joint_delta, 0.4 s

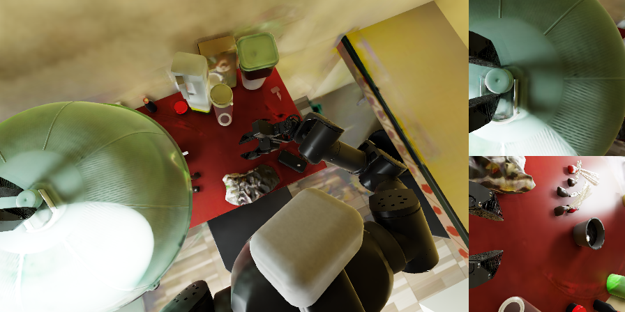R joints -18 -36 31 -133 -6 69 52, 377 -36 94, 18 65 -74, 95 -31 -4, 43. L joints -10 144 6 -91 52 25 -99, 354 420 547, 1 -3 -100, -95 -31 0, 37. Camera 207 68 958, 18 -8 -98, -40 -92 0

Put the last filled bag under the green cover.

R579429393396518564527501 L500500500500500500500463
